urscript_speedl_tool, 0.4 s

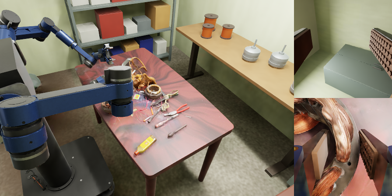R -183 875 929, 1 91 41, 100 2 -6, 31. L -203 565 1025, 52 -45 -72, 17 88 -44, 59. Camera 918, 0 66 75, 100 0 0

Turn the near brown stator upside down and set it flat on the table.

speedl(in_tool([-0.002, 0.001, 0.007, 0.00, 0.00, 0.00]), a=5) # right
rq_move(255) # right
speedl(in_tool([0.000, 0.000, 0.000, 0.00, 0.00, 0.00]), a=5) # left
rq_move(51) # left
